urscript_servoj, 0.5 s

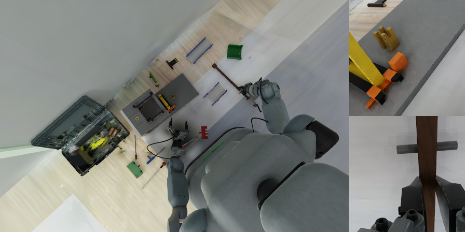R joints -90 88 67 92 150 33 49, 189 -439 27, 34 0 -94, -5 100 -1, 12. L joints 78 -63 8 -73 18 -30 -4, 309 9 90, 65 -71 -28, -75 -54 -38, 101. Camera 294 68 1283, 4 -4 -100, -68 -74 0
servoj([-1.5751, 1.5304, 1.1745, 1.6138, 2.6129, 0.5781, 0.8503]) # right
rq_move(225) # right
servoj([1.3700, -1.1052, 0.1356, -1.2827, 0.3136, -0.5295, -0.0651]) # left
rq_move(0) # left

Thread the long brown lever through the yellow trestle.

servoj([-1.6248, 1.4365, 1.1124, 1.7930, 2.5803, 0.6655, 1.0029]) # right
rq_move(255) # right
servoj([1.3630, -1.0973, 0.1527, -1.2828, 0.3040, -0.5265, -0.0767]) # left
